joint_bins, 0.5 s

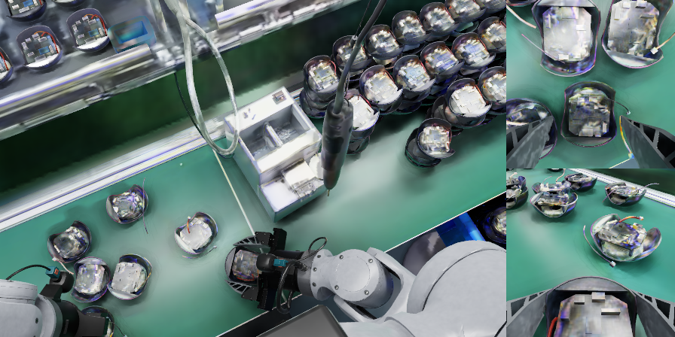R joints 39 69 -101 -125 -11 9 29, 201 -26 24, 53 66 -53, 78 -62 1, 65. L joints -45 -68 97 -136 -132 6 10, 208 249 71, 0 0 -100, -48 -88 0, 61. Camera 94 -15 802, 32 -15 -94, -43 -90 0

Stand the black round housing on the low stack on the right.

99 108 174 98 158 125 150 167 128 128 128 128 128 128 128 192
